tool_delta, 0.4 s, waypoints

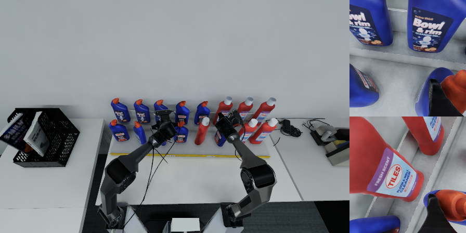R 337 725 516, 41 73 54, 41 38 -83, 32. L -44 723 507, -17 72 68, 98 6 18, 32. Camera 947, 3 79 62, 100 -3 0

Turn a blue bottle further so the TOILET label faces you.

R508491487503501500468 L513499487499503499468
